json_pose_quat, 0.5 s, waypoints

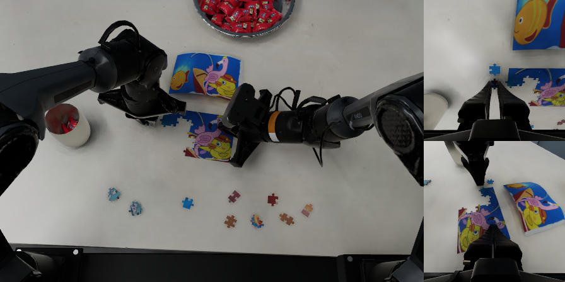R 294 -26 13, 27 67 -69, 92 -38 -1, 0. L 309 132 14, -1 1 -100, -13 -99 -1, 12. Camera -1 -4 704, 36 1 -93, 2 -100 0
{"right": {"position": [0.294, -0.026, 0.013], "rotation": [0.223, -0.765, -0.510, -0.324], "gripper": 0.000}, "left": {"position": [0.309, 0.132, 0.014], "rotation": [0.003, -0.998, 0.063, 0.008], "gripper": 0.012}}

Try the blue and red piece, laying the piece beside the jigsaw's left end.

{"right": {"position": [0.292, -0.030, 0.009], "rotation": [0.217, -0.770, -0.510, -0.315]}, "left": {"position": [0.309, 0.132, 0.013], "rotation": [0.004, -0.998, 0.063, 0.009], "gripper": 0.027}}
